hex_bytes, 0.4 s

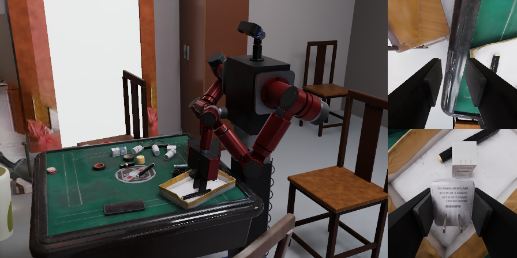R 47 789 1601, 0 88 -47, -100 0 -1, 38. L 22 725 1331, -12 99 -6, -50 -1 87, 30. Camera 850, 0 34 94, 100 0 0

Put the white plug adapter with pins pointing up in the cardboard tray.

7807E791581180280DFFF8008008008008008009DF
